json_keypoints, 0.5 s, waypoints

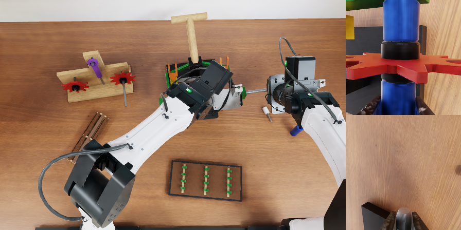R 406 -235 127, 57 1 -82, -82 -11 -57, 10. L 379 -47 130, 47 -24 -85, -88 -12 -45, 22. Camera 25 41 881, 37 2 -93, 0 -100 -2
{"right": {"points": [337.1, -236.3, 225.0, 417.9, -233.7, 135.1, 393.5, -237.0, 118.0]}, "left": {"points": [322.6, -18.5, 232.4, 359.9, -49.5, 120.6, 397.4, -44.4, 139.7]}}

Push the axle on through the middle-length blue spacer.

{"right": {"points": [338.0, -239.7, 227.4, 432.3, -238.2, 147.0, 381.9, -245.0, 111.6]}, "left": {"points": [322.8, -17.2, 230.8, 352.0, -49.8, 115.2, 404.5, -42.6, 141.6]}}
